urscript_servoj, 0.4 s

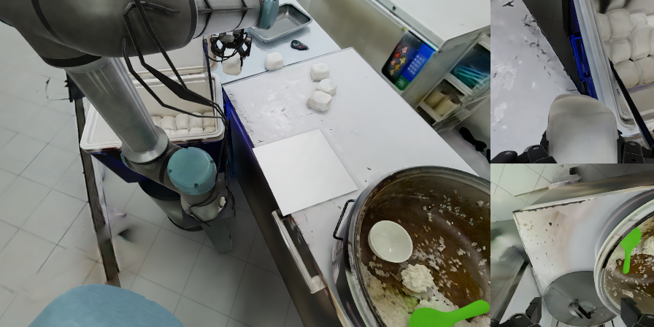R joints 46 -126 109 -96 -71 -41, 378 -370 684, 48 -2 -88, 1 100 -2, 88. L joints 140 -90 114 -115 -90 -19, 199 740 418, 1 0 -100, -93 36 -1, 63. Camera 62 2 1009, 12 47 -88, 97 -24 0
servoj([0.8005, -2.1948, 1.9073, -1.6684, -1.2452, -0.7089]) # right
rq_move(0) # right
servoj([2.4386, -1.5623, 1.9959, -2.0090, -1.5732, -0.3352]) # left
rq_move(71) # left

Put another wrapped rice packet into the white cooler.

servoj([2.6545, -1.8836, 2.2739, -1.9612, -1.5780, -0.5886]) # left
rq_move(188) # left
